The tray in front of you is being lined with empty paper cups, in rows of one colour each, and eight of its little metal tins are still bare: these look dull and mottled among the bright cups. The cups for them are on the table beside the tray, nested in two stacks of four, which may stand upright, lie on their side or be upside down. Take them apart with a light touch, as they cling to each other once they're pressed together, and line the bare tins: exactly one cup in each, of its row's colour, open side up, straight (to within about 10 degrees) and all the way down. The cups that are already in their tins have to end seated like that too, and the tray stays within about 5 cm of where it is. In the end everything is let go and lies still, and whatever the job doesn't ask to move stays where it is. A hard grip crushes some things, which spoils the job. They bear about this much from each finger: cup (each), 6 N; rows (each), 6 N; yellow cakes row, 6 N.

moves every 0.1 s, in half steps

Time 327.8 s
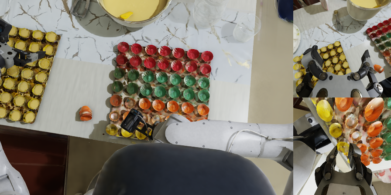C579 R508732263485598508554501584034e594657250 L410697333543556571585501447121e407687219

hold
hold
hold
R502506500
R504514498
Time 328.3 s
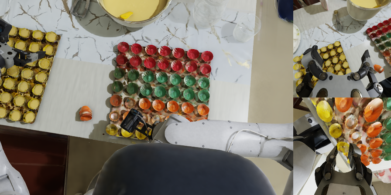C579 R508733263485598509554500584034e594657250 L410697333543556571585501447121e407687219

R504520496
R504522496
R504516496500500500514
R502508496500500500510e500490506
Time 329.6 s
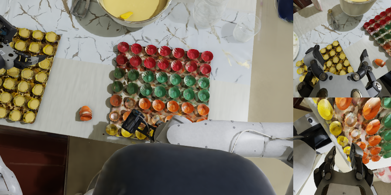C579 R510729262484598510555500584045e597653249 L413698330549560563575507434111e401683219

R561450511512514507500 L527532455493540522490e415440473
R597458517512518507500 L525538449493540524485
R617466519512518509500 L527538447493542524490
R631474521512518507500 L525538445493542526485e404372497
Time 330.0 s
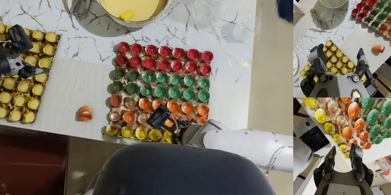C579 R528721265480596520563497578045e615646235 L419703321556569546551515415093e383666215

R633478519512520507500 L525538443493542526490
R633478519512520507506 L527540443493542526486
R633478517512520507506 L529534448493542524490e464398538
R633476519512522507505 L527532447493544524485e475404545
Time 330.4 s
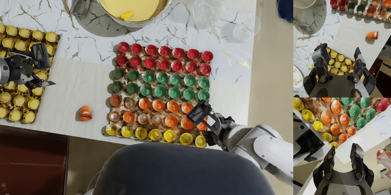C579 R553717269477593530572495570050e630639208 L425710311554580526520518404075e373645220

R635478518512522507500 L525530451495542524490
R635478518512520507500 L527528451495542522487
R637478518510520505500 L531524454495542520491e501450546
R629478519512522505500 L526524457497542522495
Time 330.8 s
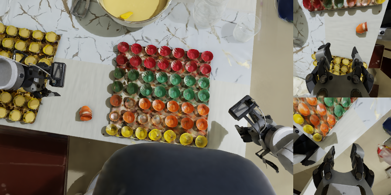C579 R576713272476589539578494562052e632633186 L429715302548587510493515401061e372635227

R617478517512522507500 L529526456497546524500
R598484511512520509500 L529532452497550526500e517456563
R584486511512520507500e490474459 L527540447496556530500e524454575
R558490505510518507500e492474471 L525550449494562534500e535456588
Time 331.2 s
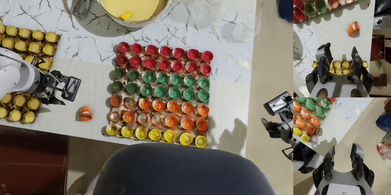C579 R596708276478583551587493549052e630629173 L435722294537593496466510406060e374630237

R540500496508516506500 L517556455496564536500e545460599
R520502495506510504500 L504546472496552530500e541466582
R510504495 L497528490499534518500e533476556
R502504496 L496510502500512508500
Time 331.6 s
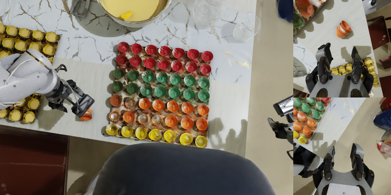C579 R600708276479581555590494544052e629627170 L437730289520597486440501420060e381625250

hold
hold
hold
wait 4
L506502496517516511500
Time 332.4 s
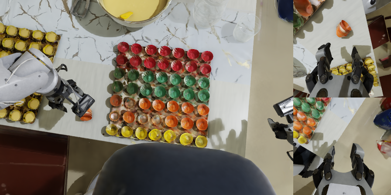C579 R600708276479581555590494543052e629627170 L436730290516598488438501422060e381625250

L514502493533532520500
L527498479535538520500
L525498481537538522500
L525498481535538522500e515488521
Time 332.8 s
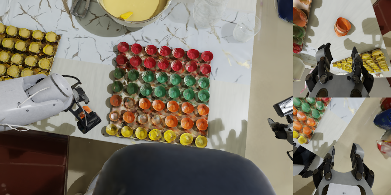C579 R600708276479581555590494543052e629627170 L439730289499599514419507442060e381625251

L527502477533538522500e524488533
L523500483537540524500
L525502479535540522500
L521512475531536520500
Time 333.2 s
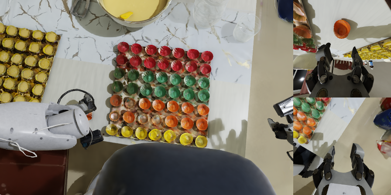C579 R600708276479581555590494543052e629627170 L443729288489590543405504468060e387625258

L517520477529534520500e555520555
L509526478513520513500e553506551
L503526486500508504500
L500522502
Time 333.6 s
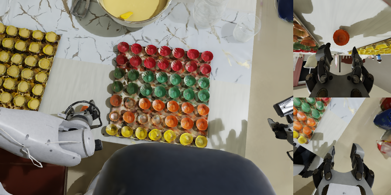C579 R600708276479581555590494543052e629627170 L444734286489584553402500480060e395628266

L500524498
L500526494e529504524
L500526494e533502524
L500520500
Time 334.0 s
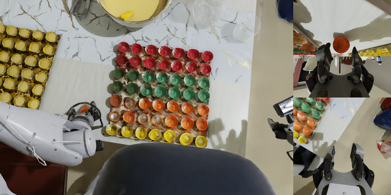C579 R600708276479581555590494543052e629627170 L444738285489584553402500480060e399629269

L500518500
L500512496500500500495
L500506498500500500495
L502502498500500500495e512496509
